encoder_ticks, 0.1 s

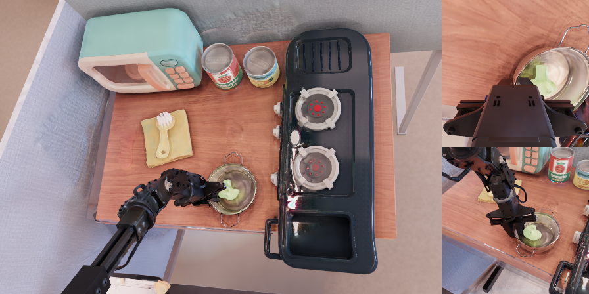R joints 3 5 43 -20 37 -3, 249 -19 23, 8 -20 -98, 36 -91 22, 8. Camera 148 -258 741, 26 29 -92, 8 -96 -28
2084,2107,2537,1822,2469,2009,8

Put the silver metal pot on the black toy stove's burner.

2078,2078,2526,1843,2501,1955,0
